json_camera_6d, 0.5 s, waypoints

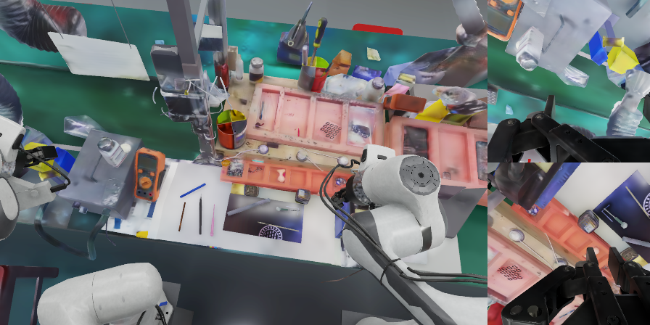R 259 83 913, -11 18 98, -84 52 -19, 19. L -491 -3 798, -15 -2 99, -94 30 -14, 87. Camera 1136, 0 -43 -90
{"right": {"position": [0.259, 0.083, 0.913], "rotation": [0.538, 0.837, -0.098, -0.836, 0.516, -0.186], "gripper": 0.019}, "left": {"position": [-0.491, -0.003, 0.798], "rotation": [0.293, 0.954, 0.068, -0.944, 0.300, -0.139], "gripper": 0.087}}

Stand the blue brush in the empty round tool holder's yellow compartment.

{"right": {"position": [0.192, 0.082, 0.946], "rotation": [0.704, 0.704, -0.092, -0.701, 0.669, -0.247], "gripper": 0.019}, "left": {"position": [-0.520, 0.003, 0.787], "rotation": [0.392, 0.918, 0.066, -0.898, 0.397, -0.188], "gripper": 0.087}}
